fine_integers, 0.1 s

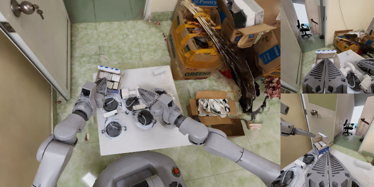R 593 -153 137, 86 36 -37, 39 -92 0, 0. L 690 -5 163, 68 -55 -48, -62 -79 2, 0. Base. Camera 328 39 917, 30 -22 -93, -36 -93 11
59258,-15310,13679,-23867,-4818,-16166,0,69044,-544,16265,23113,-7860,13544,0,0,0,0

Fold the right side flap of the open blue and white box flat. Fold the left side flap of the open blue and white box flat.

59550,-15096,13028,-23912,-4838,-16160,0,69762,1400,14612,22531,-8456,13355,0,0,0,-2
